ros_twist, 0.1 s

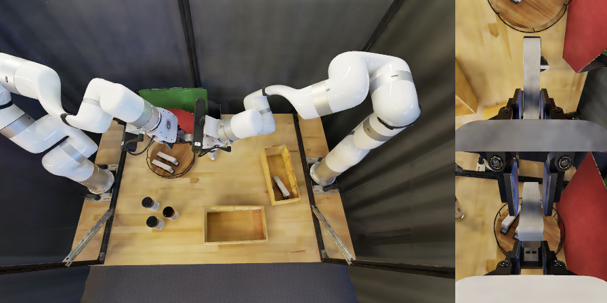R 64 55 281, 18 70 -69, 98 -7 18, 23. L 58 100 329, 15 -35 -93, 98 -6 18, 24. Camera -328 -60 1002, 43 -1 -90, -4 -100 0

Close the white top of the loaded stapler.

right_twist: {linear: {x: 0.000, y: 0.000, z: 0.000}, angular: {x: 0.00, y: 0.00, z: 0.00}}
right_gripper: {position: 0.000}
left_twist: {linear: {x: 0.007, y: 0.028, z: -0.012}, angular: {x: -0.01, y: 0.00, z: 0.06}}
left_gripper: {position: 0.035}
